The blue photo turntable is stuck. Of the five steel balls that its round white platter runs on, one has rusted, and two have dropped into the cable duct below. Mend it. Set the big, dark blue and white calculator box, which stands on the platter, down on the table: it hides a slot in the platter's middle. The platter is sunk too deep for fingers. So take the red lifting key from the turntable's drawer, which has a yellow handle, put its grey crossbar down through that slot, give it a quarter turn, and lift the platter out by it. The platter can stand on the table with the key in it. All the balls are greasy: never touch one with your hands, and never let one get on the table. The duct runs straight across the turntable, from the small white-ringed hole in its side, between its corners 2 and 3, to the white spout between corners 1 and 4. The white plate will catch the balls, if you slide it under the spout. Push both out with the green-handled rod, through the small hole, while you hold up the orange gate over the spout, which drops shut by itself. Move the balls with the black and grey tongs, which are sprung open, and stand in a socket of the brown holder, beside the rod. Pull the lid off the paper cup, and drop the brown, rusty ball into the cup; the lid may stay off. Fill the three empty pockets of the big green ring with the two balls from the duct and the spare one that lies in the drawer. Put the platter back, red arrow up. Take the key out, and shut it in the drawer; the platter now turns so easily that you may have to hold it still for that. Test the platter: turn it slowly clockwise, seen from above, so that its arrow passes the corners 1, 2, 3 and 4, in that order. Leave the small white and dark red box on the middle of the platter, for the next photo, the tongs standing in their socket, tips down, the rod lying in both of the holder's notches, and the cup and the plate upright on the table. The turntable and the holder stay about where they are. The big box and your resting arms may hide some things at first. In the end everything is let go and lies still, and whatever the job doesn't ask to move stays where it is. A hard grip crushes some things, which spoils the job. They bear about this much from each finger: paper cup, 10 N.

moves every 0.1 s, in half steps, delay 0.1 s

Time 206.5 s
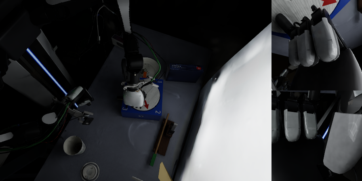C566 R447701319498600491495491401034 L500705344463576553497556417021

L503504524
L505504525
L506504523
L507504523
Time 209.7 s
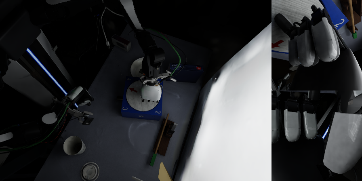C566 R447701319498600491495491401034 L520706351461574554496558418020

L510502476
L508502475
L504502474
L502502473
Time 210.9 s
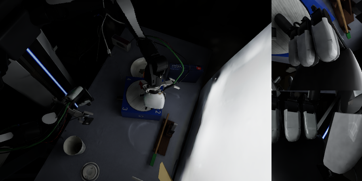C566 R447701319498600491495491401034 L523706342463575554498558418019

L489494480
L492484487
L496468492
L497452491
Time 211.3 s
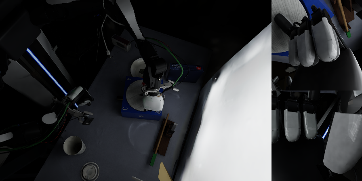C566 R447701319498600491495491401034 L521705340462574555497559419019

L502460486494500498500
L507474485492500498500
L505486489
L505488489
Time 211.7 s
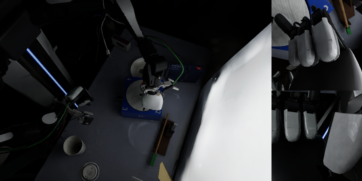C566 R447701319498600491495491401034 L520701340462574555496558419019

L505488489
L504488489
L503490490
L502492494
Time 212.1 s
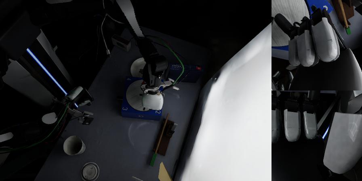C566 R447701319498600491495491401034 L520701340462574555496558419019

L501496496
hold
hold
L495498522489490503500
L489496543477480506500
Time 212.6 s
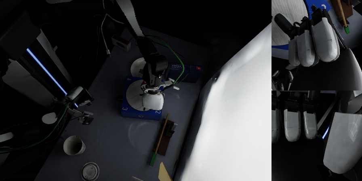C566 R447701319498600491495491401034 L520700339461575553497556417019

L491498564473474506500
L493500571473472506500
L488504572475470507500
L487504569475470505500
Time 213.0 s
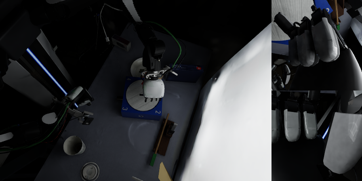C566 R447701319498600491495491401034 L518699348450581531508540409019

L485504569476468503500
L483504568478466504500
L482506570480466502540
L481506569483464501540
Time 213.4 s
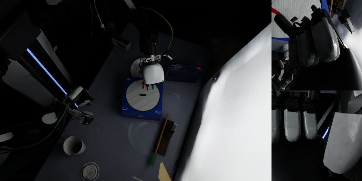C566 R447701319498600491495491401034 L514700360443582506527526407023

L481506569487462500540
L479506567492462500527
L478506564496460499518
L477506562499460497510
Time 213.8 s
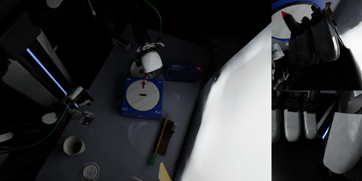C566 R447701319498600491495491401034 L511701371443581484550518415057

L475506559500462494507
L474506557500462494505
L474506557501462496505
L475506559501462496500
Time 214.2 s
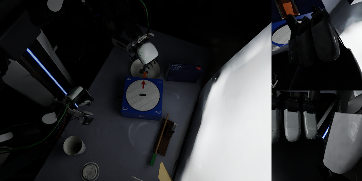C566 R447701319498600491495491401034 L506703382451581468571517432062

L478504558504462495500
L476504557506464495500
L474504549503462497500
L474504549505462497500
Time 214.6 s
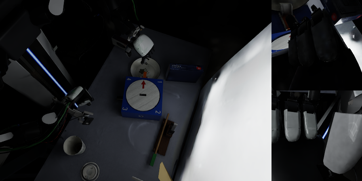C566 R447701319498600491495491401034 L502704393462582457587516454062

L475502547507462498500
L476502545507462498500
L476504543505462497500
L474504542507464498500
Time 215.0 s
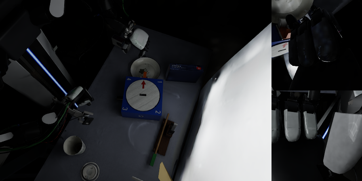C566 R447701319498600491495491401034 L498705402476584451597516480062

L474504544507464498500
L475504540505462497500
L476504545507462498500
L474504542507464498500
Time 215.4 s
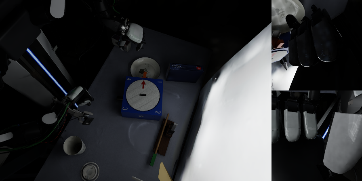C566 R447701319498600491495491401034 L494705411491586450599515507062

L472504542507464498500
L473504540507462498500
L475504540507462498500
L475504540508464496500
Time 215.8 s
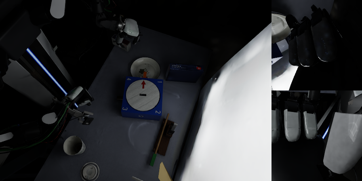C566 R447701319498600491495491401034 L489706419505588454593513534062

L475504538506464495500
L474506538508464496500
L475504540509464497500
L475504538508464496500
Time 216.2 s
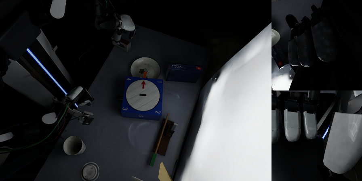C566 R447701319498600491495491401034 L484707428519590461581508558062

L479504535508466496500
L479504533507470498500
L488504524505478497500
L495510515505486497500
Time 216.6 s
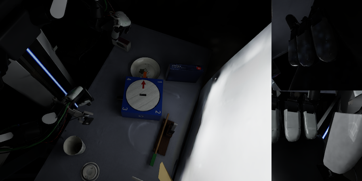C566 R447701319498600491495491401034 L480707434529591470566504575062

L497516510504492499500
L496518507503494499500
L496516507503494499500
L495514511504494501500
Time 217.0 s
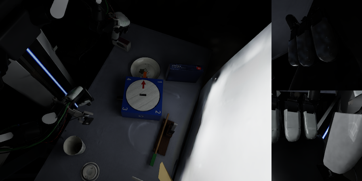C566 R447701319498600491495491401034 L479710436532591474561502579062

L497514510502494501500
L498514508
L498508506
L499504502
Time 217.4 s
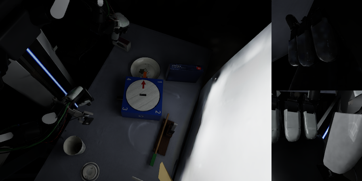C566 R447701319498600491495491401034 L478712437533591476558501581062

hold
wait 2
L499518502
L501532503
L499536502
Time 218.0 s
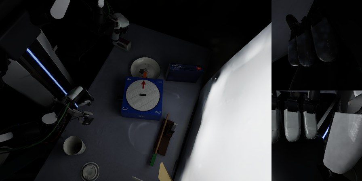C566 R447701319498600491495491401034 L478714438534591476557500582062

L499524497
L500520500
L500520500
L502518501
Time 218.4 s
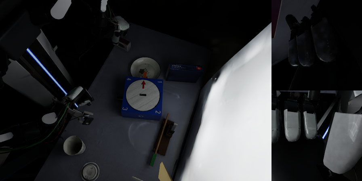C566 R447701319498600491495491401034 L478719438533591476558501582062

L500518500
L502516501
L500516500
L500514500
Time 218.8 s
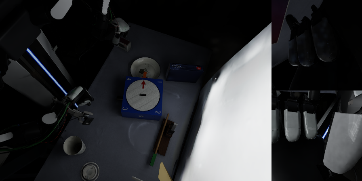C566 R447701319498600491495491401034 L478722438533591476558501582062

L500510500502500501460
L502504501502500501460
L502500501501500498460
L500500500501500498465
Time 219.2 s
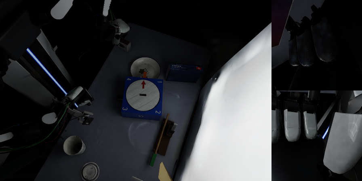C566 R447701319498600491495491401034 L478724438533592477558500582034

L500500500500500500476
L502500501500500500476
L500500500500500500476
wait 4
L505468491498504499490
L508436481497506501490
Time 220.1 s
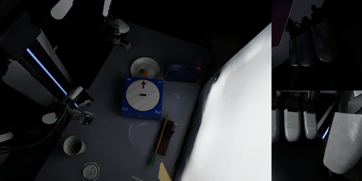C566 R447701319498600491495491401035 L478723437532592476558501581029

L521438460496514499490
L532456443493520496490
L531472434492524498490
L528476431492524498490
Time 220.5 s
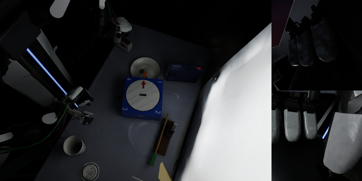C566 R447701319498600491495491401035 L482714430528592471567503574029

L530474432492524498490
L530476430492524498490
L530476430493524496490
L530476432493524496490
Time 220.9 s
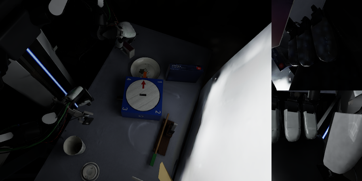C566 R447701319498600491495491401035 L487709417522591464579505561029

L528476429492524498490
L519484453494514498490
L519484452495514496490
L522480444499520497490
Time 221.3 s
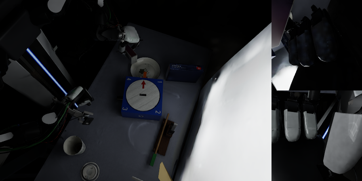C566 R447701319498600491495491401035 L491706406517589458587506549029

L531476428497524497490
L522484448494516498490
L520484450494514498490
L522480444499516497490
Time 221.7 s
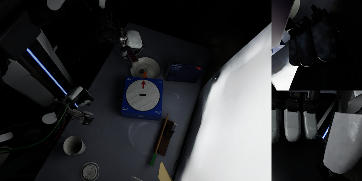C566 R447701319498600491495491401035 L495702395511589456593506537029

L529474427497520495490
L519484447497514497490
L517484447495512496490
L518482441499514497490
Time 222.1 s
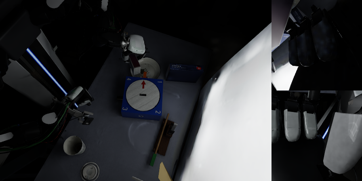C566 R447701319498600491495491401035 L499698385508589454596505526029

L526476424497518497490
L517484445496512499490
L517486447497512497490
L519486439501514498490
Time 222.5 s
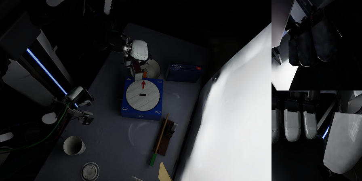C566 R447701319498600491495491401035 L502695375504588453598505517029

L524482424501516496490
L515488444499512497490
L513490443501512498490
L518488436503512499490
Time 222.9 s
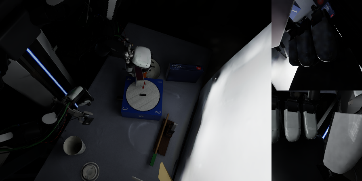C566 R447701319498600491495491401035 L505693364501589455600503508029

L522482421501514496490
L513488443499512497490
L513490445501510498490
L515490446505510497490
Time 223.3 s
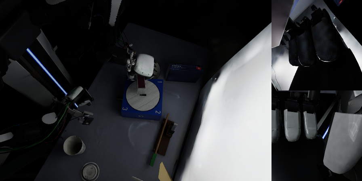C566 R447701319498600491495491401035 L508691354498590457600502500029

L516488440503510497490
L513490445501510498490
L509494463499506497490
L507506479
